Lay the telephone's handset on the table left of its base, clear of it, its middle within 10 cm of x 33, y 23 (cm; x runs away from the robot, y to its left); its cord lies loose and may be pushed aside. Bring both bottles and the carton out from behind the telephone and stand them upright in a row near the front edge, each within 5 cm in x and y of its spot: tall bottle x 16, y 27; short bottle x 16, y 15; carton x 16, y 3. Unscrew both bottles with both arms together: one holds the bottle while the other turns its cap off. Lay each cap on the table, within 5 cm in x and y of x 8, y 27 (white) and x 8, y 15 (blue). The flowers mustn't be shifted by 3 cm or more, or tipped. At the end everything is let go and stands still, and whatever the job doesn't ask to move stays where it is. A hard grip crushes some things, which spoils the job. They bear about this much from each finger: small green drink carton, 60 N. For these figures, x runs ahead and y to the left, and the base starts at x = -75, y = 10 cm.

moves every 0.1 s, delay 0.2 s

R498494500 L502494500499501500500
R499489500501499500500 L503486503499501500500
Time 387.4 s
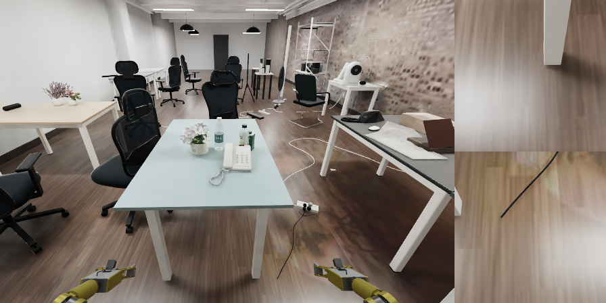C528 R606706378500568573600500500084e613647237 L392706376496568573600503502085e391647236 E500528

R499490500e522497499 L503486505499501500500
R500491499501499500500e527496500 L504485505
R500489500502498499500 L504483504499501500500
R500490500 L503486504
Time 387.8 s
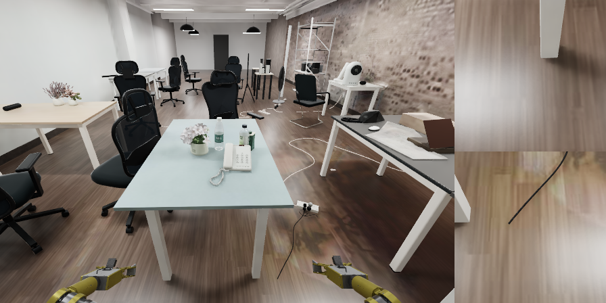C528 R603701378498567575600501502084e617646237 L393703375497571571600503501084e390647237 E500528

R500490500501500500500e519495502 L502485505499501501500
R499488500502499500500e524494502 L504484504498501501500
R500490500 L503484506
R500490500501499499500 L503485505499501500500
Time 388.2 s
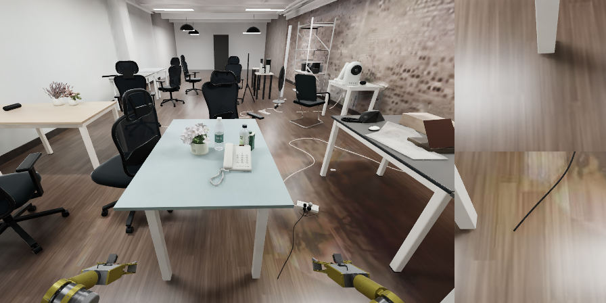C528 R602696377496565576600502503084e623645236 L395698375498573568600503499084e389646240 E500528

R500488500 L504485504
R500490500501500500500e512496502 L503485505500500500500
R499489501502499500500e514496501 L503486504499501500500
R500488500 L504483504498501500500
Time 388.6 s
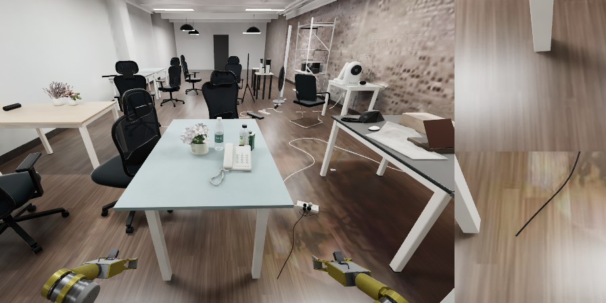C528 R600692377495563577600501505084e627644236 L397694376499575566600504498084e388646244 E500528

R500490501501499500500 L503485505
R499490501 L504485506500501500500
R500488500502499500500 L504484504499502500500
R500489501 L503485504499501500500
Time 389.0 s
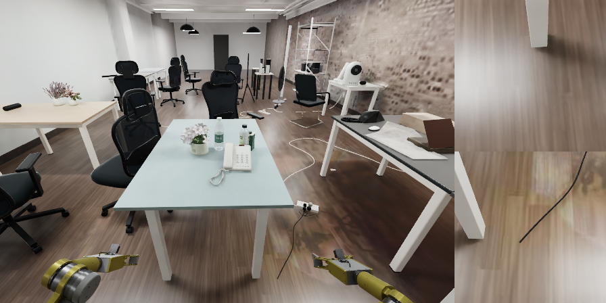C528 R599687376494562578600501507084e630643236 L399689376500577564600503496084e388645249 E500528

R500491501501500500500 L503485504499500500500
R499488501502499500500e509497502 L504483505499501500500
R500489500e511496502 L503485505
R500490500 L503485505499501500500
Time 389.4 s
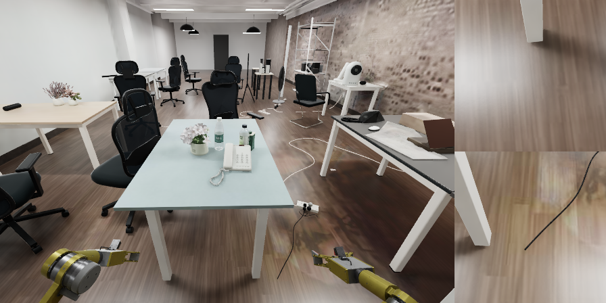C528 R597682376492560580600502509084e631643236 L401684376501579561600503494084e388644253 E500528

R499488501501499500500 L504484504498501500500
R499489501 L503484505e507497514
R500490501502499499500 L503485504499501500500e508497513
R499488501 L505485504498501500500
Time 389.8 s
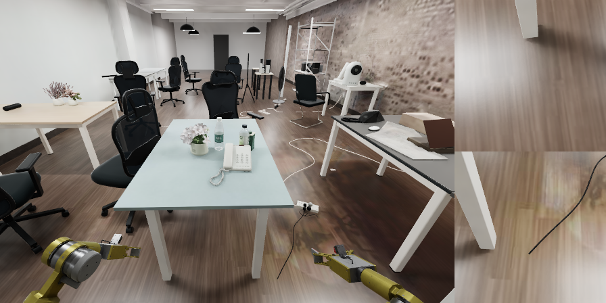C528 R596677375490559580599502510084e634642236 L403679376503581558600503491084e388643259 E500528

R500489501501500500500 L504485505
R500489501502499500500e508496502 L504485504499501500500
R499488501e510496502 L504484504
R500490501501499499500 L503485505500500500500
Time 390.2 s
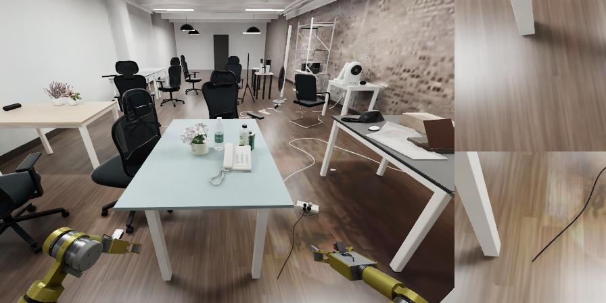C528 R594672375489557582599502512084e636641237 L405675376503583556599503490084e391641264 E500528

R499489501502499500500 L503486504499501500500
R500488501 L504483504498501500500
R502490501502497496500 L504485505
R502488502502497497500 L504485505500501500500
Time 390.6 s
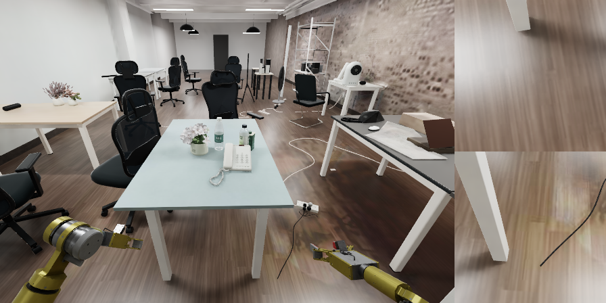C528 R592668374487556582599505513084e648633242 L407669376504585553599503488084e391639269 E500528

R500487502502499499500e535449540 L504484503499501500500
R503487503502498497500 L503485504499500500500e510493514
R501487502502499498500 L503485505499501500500e511493514
R500485503503499499500 L505484504499501500500
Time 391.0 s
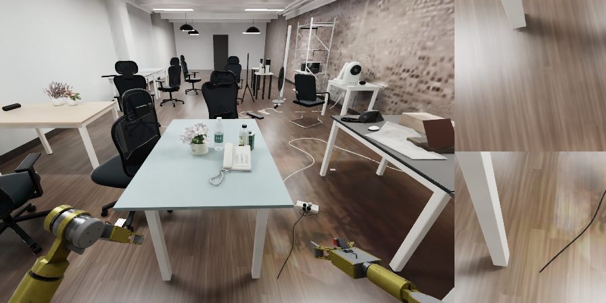C528 R590663373485554583599503516084e668612260 L410664377505586551599503486084e393636275 E500528

R499487503 L504486504499500500500
R501487503502499499500 L504486504499501500500
R499484504 L504484504499501500500
R500486503502500499500 L503484504499500500500
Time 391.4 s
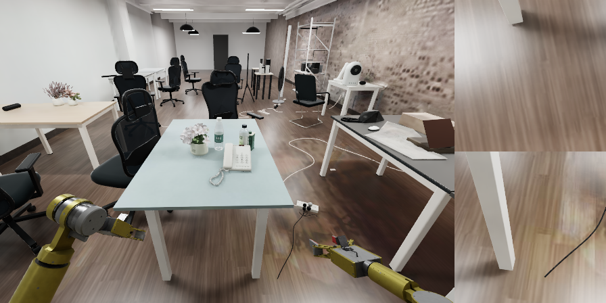C528 R588659372483552584598502518084e672601268 L411660377505588548599503484084e396633280 E500528

R499486502502499500500 L503484503499501500500
R499486502502499500500 L504484503499501500500
R500486503 L503485503499500500500
R499487502502499500500 L504485504499501500500
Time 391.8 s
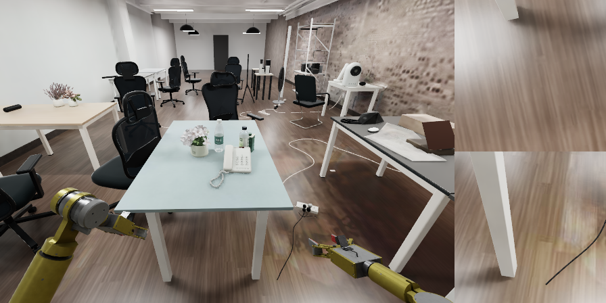C527 R585652378482550584598502520084e671595275 L411654382506589545598502482084e395627288 E500528

R498484502 L504483503498501500500
R500487502502499499500 L503484503
R499486503 L504484504499500500500
R499486503502500500500 L505485504498501500500
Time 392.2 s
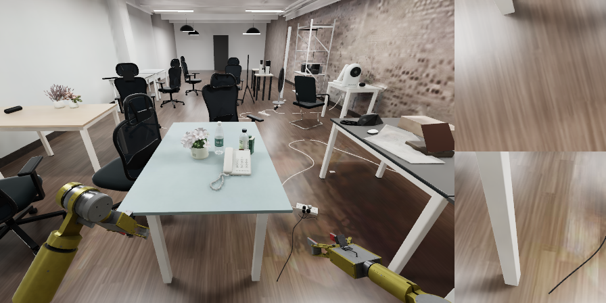C529 R585657375480548585597502522084e673602272 L415660379506590542598502481084e398631288 E500528

R498486502 L503484504
R499487502502499500500 L503485503499501500500e496483507
R499485502 L504484502e495481509
R501487502502499499500 L502484504499500500500
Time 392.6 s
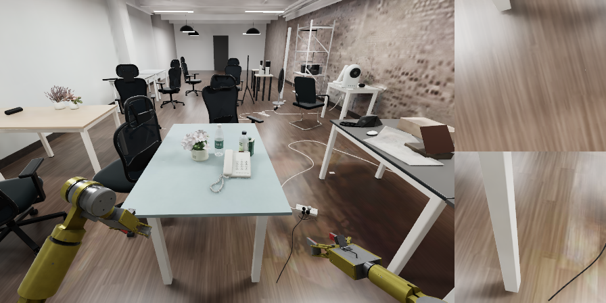C528 R583654374479547586597501523084e671600270 L415656378507591540598501480084e398626289 E500528

R499486503 L503485503498501500500
R499486503502499499500 L505484504
R498486502 L504484504499500500500
R500487502502500500500 L503485503498501500500
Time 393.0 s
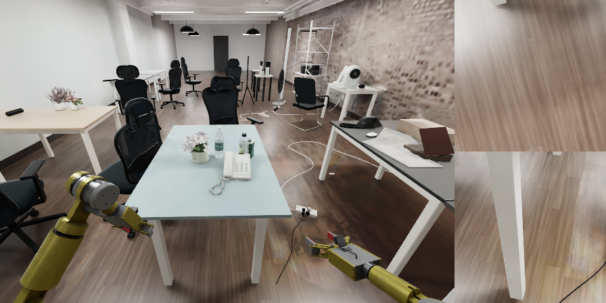C527 R580651378477544586597501526084e670598275 L417654383508593536597501477084e395622298 E500528

R499485502 L504483503
R499487502502499500500 L504485504499500500500
R500492503 L502490503e494489506
R503497504 L500494503e493495503
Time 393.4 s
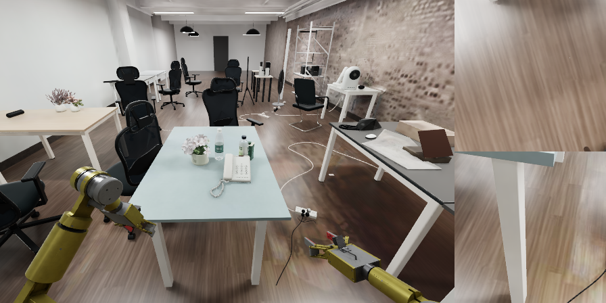C528 R581654371475543587596501527084e673603267 L421657377508594533597500476084e399624293 E500528

R503498503 L498496503
R503498503 L499496503
R503498504 L499496503
R503498504 L499496503
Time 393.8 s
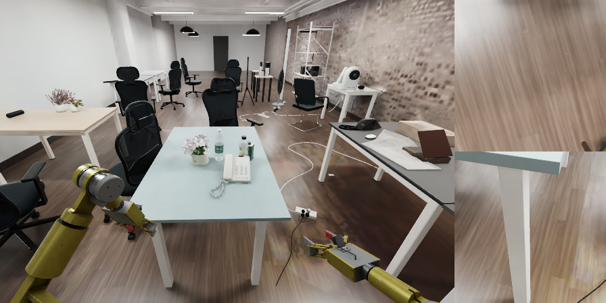C528 R580652375474542587596501528084e673602272 L422656380508594532597500476084e398622298 E500528

R502499502 L499498502
hold
hold
hold
